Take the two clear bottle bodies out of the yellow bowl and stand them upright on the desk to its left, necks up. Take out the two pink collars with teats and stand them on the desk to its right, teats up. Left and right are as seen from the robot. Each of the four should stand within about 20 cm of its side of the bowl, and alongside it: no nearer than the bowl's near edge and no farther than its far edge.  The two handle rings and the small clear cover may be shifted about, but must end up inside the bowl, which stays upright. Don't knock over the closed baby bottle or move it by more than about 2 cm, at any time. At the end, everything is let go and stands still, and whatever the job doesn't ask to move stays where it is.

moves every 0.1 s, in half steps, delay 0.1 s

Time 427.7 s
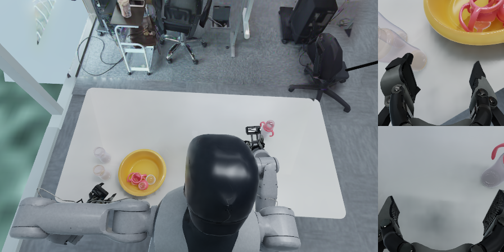C564 R584783369493560580600501508121e586775245 L403800306536555575574532441072e385686262

L556486537471540536500e524420511
L556488537471540536500e525434517
L559488534471542536500
L562488536471540536500
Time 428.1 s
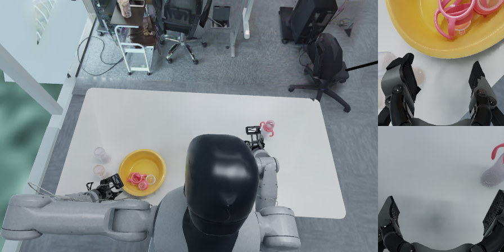C564 R584783369493560580600501508121e586775245 L413800311534581548544531416071e389672263

L560488540473540536500
L562486540472542534500
L562488542472542534500
L565488543474542534500
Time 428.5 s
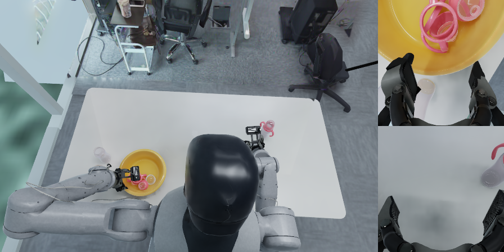C564 R584783369493560580600501508121e586775245 L423799316518597517510515402071e388674265

L558490536481532523500
L547492532488522514500
L523498519495510507500
L518498514
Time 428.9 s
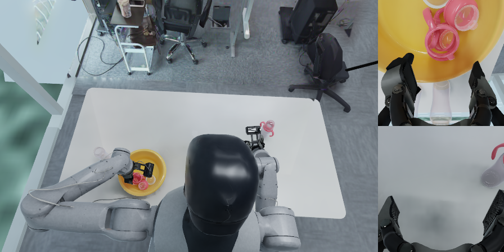C564 R584783369493560580600501508121e586775245 L432798321502600500487500401071e384697269

L501498504
hold
hold
L503504495509502507500
L507510489520506511500
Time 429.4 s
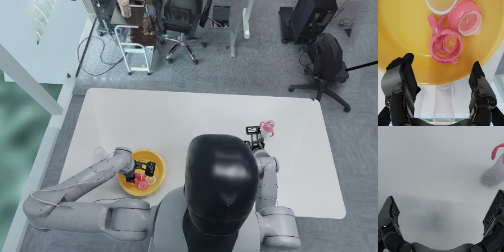C564 R584783369493560580600501508121e586775245 L433798322502600502487502401071e384700269

L509534481514508510500
L506552483507506507500
L507554491
L501550494
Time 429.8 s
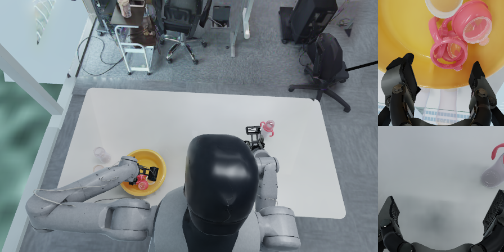C564 R584783369493560580600501508121e586775245 L434804322495599513483512402071e384703269

L500536498
L499522496
L499510496498500500460
L499506496498500500460
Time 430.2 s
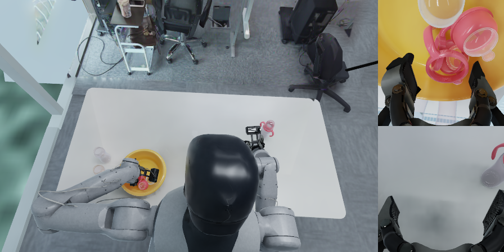C564 R584783369493560580600501508121e586775245 L434810322495599513483512402065e384709268

L501504496500500500460
L501502496500500500460
L501502494498500500460
L499504494498500500460
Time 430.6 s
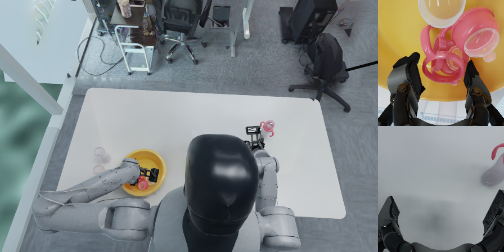C564 R584783369493560580600501508121e586775245 L434810322495599513483512402057e384710268

L501502496
L501502496
L501502496
L501502496
L501502496
L501502496
L501502496
L501502496
L501482496
L501462496498500498490
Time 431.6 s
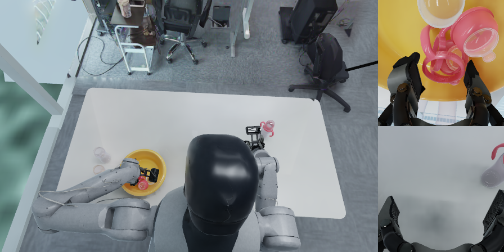C564 R584783369493560580600501508121e586775245 L434810321495599512483511402057e384709268

L499434506498502498490
L500416514496504499490
L508456555487512496490
L515502591477516495490
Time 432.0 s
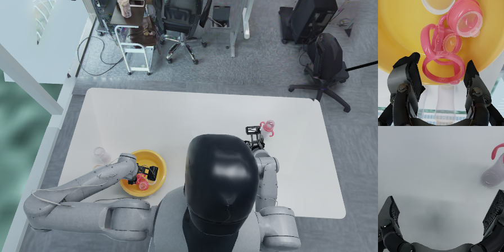C564 R584783369493560580600501508121e586775245 L434799321497600505480504402057e384702270

L526522615482508490490
L518522629483512494490e550446673
L506532614486512498490e550442657
L486542603491510505490e549448636
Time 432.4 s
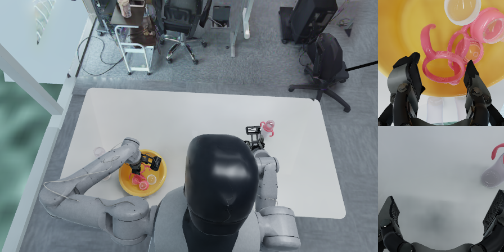C564 R584783369493560580600501508121e586775245 L440803333505600494475496403057e388712282

L467534583495506511490e540452601
L463524556500502512490e527464563
L479506525503500508490
hold
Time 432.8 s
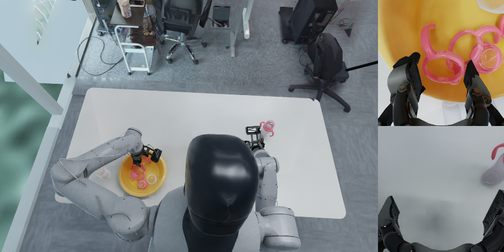C564 R584783369493560580600501508121e586775245 L437809344502600491472491404057e393706297

hold
hold
hold
hold
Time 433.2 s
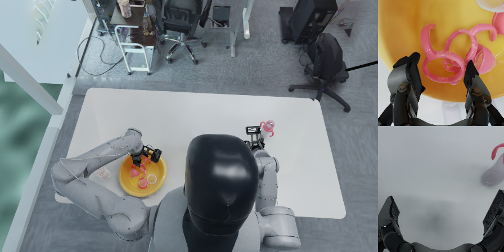C564 R584783369493560580600501508121e586775245 L437809344501600491472491404057e394706297

hold
hold
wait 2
L500500500500500500514
L500500500500500500513
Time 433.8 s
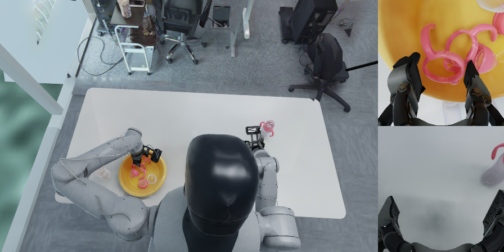C564 R584783369493560580600501508121e586775245 L437809344501600491472492404057e394706297

L500500500500500500511
hold
hold
hold
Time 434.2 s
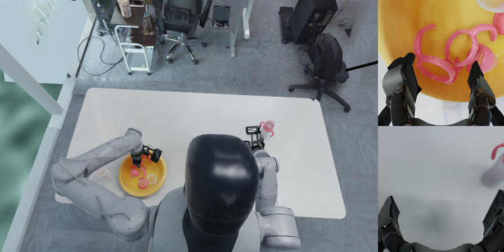C564 R584783369493560580600501508121e586775245 L437809344501600491472492404068e394706297

hold
L500478502504510497500
L500456502507520495500
L496456470513536490500
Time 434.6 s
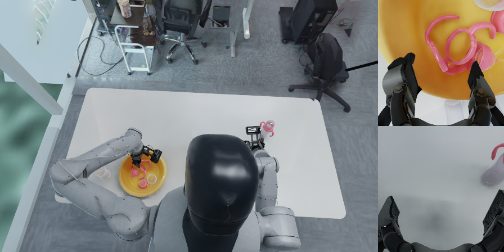C564 R584783369493560580600501508121e586775245 L438807344502600492467494406069e392705295

L493468432518550487500
L493484410518554485482
L496492412518556483482
L496494416518560483489
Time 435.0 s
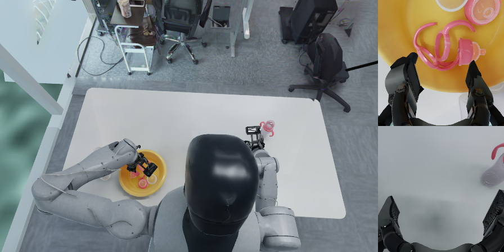C564 R584783369493560580600501508121e586775245 L437801333511599503436510424058e386699279

L495496410520564483500e487504361
L497496406522568483500e496498357
L494496400520570483500e507488364
L490498415514554488500e512480401
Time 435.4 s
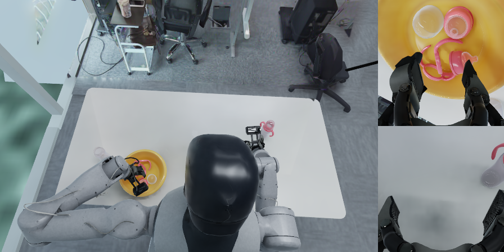C564 R584783369493560580600501508121e586775245 L438800319526596511412528461052e383699257

L488500445507530493500
L495500477504512497500
L495502493
hold
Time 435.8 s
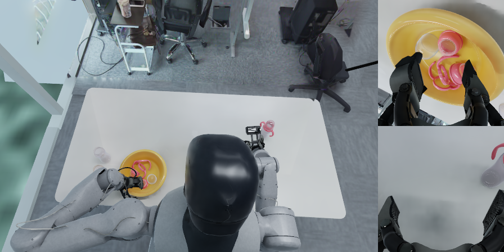C564 R584783369493560580600501508121e586775245 L437800309533594510408535482052e385696245

hold
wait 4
L503506506495492509500
L506512511492486517500
L521520521489478526500
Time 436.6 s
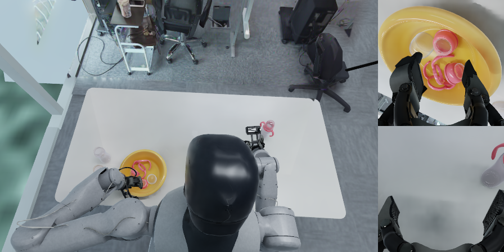C564 R584783369493560580600501508121e586775245 L436801310527596509407529476052e385697249

L524528527485470536500
L529540520487484526500
L522552513494494513500
L505554503495496507500
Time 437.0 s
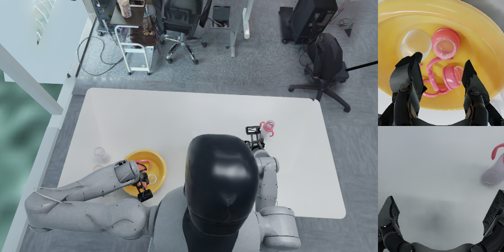C564 R584783369493560580600501508121e586775245 L440808315507600505409508459052e384700271

L501550496
L500536498
L499522496
L500510498500500500460
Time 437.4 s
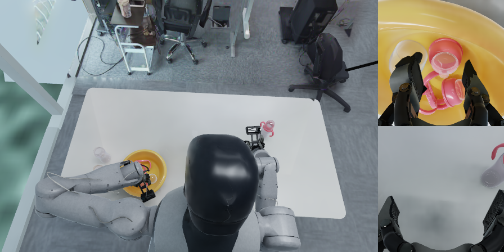C564 R584783369493560580600501508121e586775245 L440816315505600503410506458052e386702280

L500504498500500500460
L500502498500500500462
L500502498500500500466
L500500498500500500466
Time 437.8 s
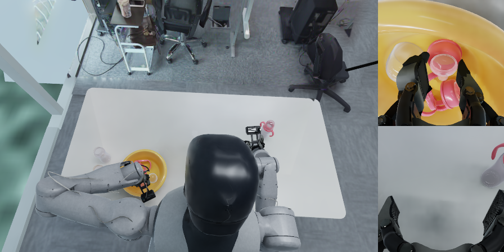C564 R584783369493560580600501508121e586775245 L440817315505600503410506458035e386702281

L500502498498500498466
hold
hold
hold
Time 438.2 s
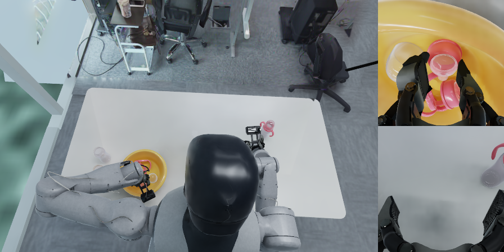C564 R584783369493560580600501508121e586775245 L440817315505600503409506458035e386702280

hold
L499480496502500498490
L499460496503500494490
L506430499507498489490
L510410503508498485490
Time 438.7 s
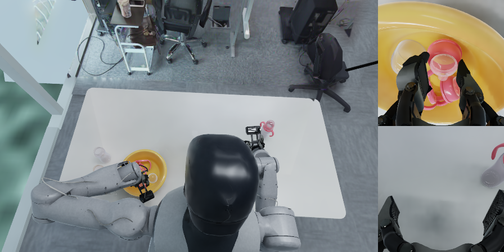C564 R584783369493560580600501508121e586775245 L440811313508600504410509458035e385701274

L547416518510494482490
L577430532510490484490
L606454534503490492490
L618474534498488500490
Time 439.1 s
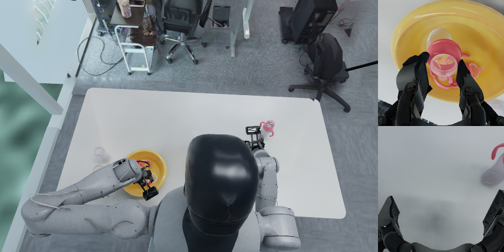C564 R584783369493560580600501508121e586775245 L451796316518598509414520453035e384700269

L629488528493488507490e561510689
L639496525489486512490e595514703
L643512524488484514490e625518701
L642524523486484514490e649518685
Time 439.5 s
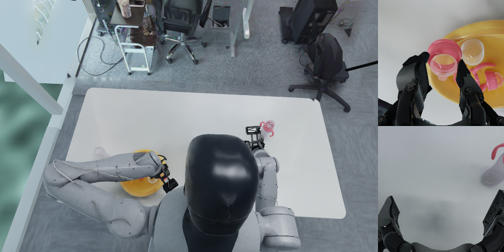C564 R584783369493560580600501508121e586775245 L472795322515599507419516443035e394701297

L611562515488486514490e638534636
L568592509493492511490
L524592499495494507490
L509576495
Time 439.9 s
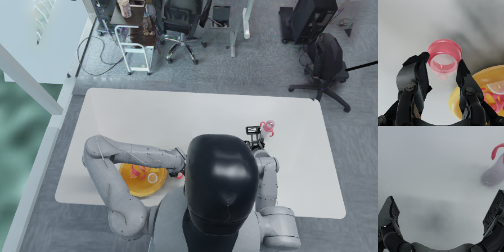C564 R584783369493560580600501508121e586775245 L491807325506600501424506435035e416707321

L502548498
L499528496
L500512500
L500506498e507492505
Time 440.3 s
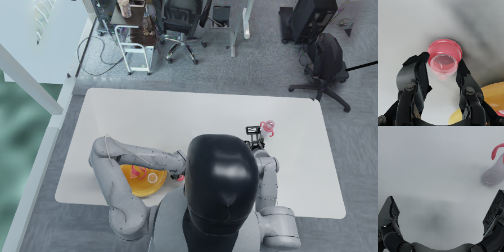C564 R584783369493560580600501508121e586775245 L491816325506600501425505435035e420713322

Le507490507
hold
hold
hold
